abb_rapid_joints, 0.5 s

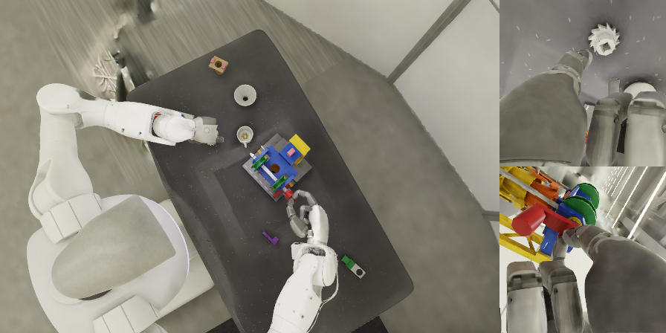R joints 95 -49 -15 79 -35 14 15, 527 -81 279, -25 90 -37, -96 -17 22, 0, tips -42 -94 187, -39 -97 187, -23 -77 97, -4 -81 91, 15 -88 82. L joints 36 -68 37 113 -130 33 -6, 405 252 74, 5 17 -98, 96 -29 0, 38, tips -46 74 199, -44 121 198, -21 75 100, -1 76 94, 18 83 84. Camera 385 -87 1322, 8 14 -99, 87 -50 0
T_ROB_R: MoveAbsJ [94.8,-49.3,-15.2,79.1,-35.1,14.1,14.8], vmax, fine, tool0;
T_ROB_R: g_MoveTo 0.0;
T_ROB_R: Set_thumb [-41.5,-93.9,187.0];
T_ROB_R: Set_index [-39.3,-97.0,186.9];
T_ROB_R: Set_middle [-23.1,-77.4,96.7];
T_ROB_R: Set_ring [-3.6,-80.5,90.8];
T_ROB_R: Set_little [15.5,-87.7,82.0];
T_ROB_L: MoveAbsJ [35.8,-67.7,37.4,113.0,-129.6,33.5,-6.4], vmax, fine, tool0;
T_ROB_L: g_MoveTo 38.3;
T_ROB_L: Set_thumb [-46.4,73.9,198.5];
T_ROB_L: Set_index [-44.3,121.0,197.7];
T_ROB_L: Set_middle [-20.6,75.4,100.5];
T_ROB_L: Set_ring [-1.0,76.1,94.2];
T_ROB_L: Set_little [18.2,82.8,84.5];

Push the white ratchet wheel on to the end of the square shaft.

T_ROB_R: MoveAbsJ [94.7,-48.8,-15.2,79.9,-34.8,13.1,13.9], vmax, fine, tool0;
T_ROB_R: Set_thumb [-41.6,-93.7,187.1];
T_ROB_R: Set_index [-39.3,-96.9,186.8];
T_ROB_L: g_MoveTo 41.6;
T_ROB_L: Set_index [-44.3,120.9,197.7];
